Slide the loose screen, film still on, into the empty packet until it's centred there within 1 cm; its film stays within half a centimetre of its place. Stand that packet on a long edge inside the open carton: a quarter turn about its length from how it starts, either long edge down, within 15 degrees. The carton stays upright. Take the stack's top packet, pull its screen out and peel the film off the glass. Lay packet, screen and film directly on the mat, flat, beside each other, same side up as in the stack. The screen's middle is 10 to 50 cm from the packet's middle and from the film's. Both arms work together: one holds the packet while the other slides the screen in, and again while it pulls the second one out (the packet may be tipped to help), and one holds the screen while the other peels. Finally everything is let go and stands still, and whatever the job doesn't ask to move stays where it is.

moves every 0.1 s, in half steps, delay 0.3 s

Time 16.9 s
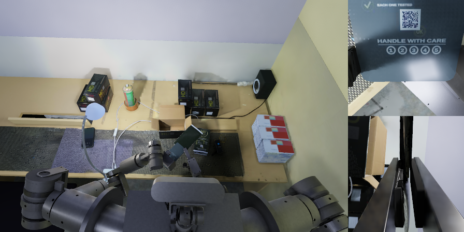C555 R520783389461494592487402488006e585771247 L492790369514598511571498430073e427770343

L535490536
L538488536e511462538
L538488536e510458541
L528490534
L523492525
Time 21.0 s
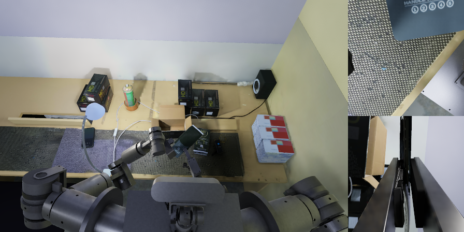C555 R520783389461494592487402488006e585771247 L496779384519597516556502417086e430763350

L468518521504518505500e515516464
L464524517501520507500e515514464
L461528512499518508500e513514463
L457532507499518508500e513514463
L453536503498520510500e512514461
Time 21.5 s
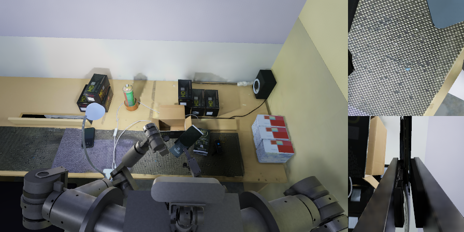C555 R520783389461494592487402488006e585771247 L488782391519597517540508409086e434767342

L451540497496520511500e512512461
L453540490495518512500e511512463
L454540486493518511500e510510465
L455540483493518511500e510508465
L458538480492516509500e510508468
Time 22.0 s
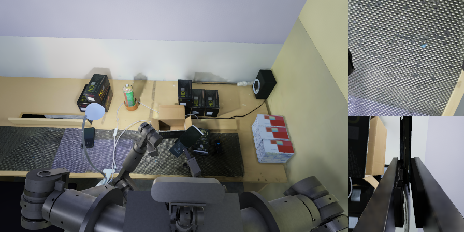C555 R520783389461494592487402488006e585771247 L475791392512598513521510403086e437771332

L461536478492516509500e508506472
L464532478492514509500e508504475
L471526480491512508500e508502481
L478520482493510504500e506502485
L484514487495506504500e503502487
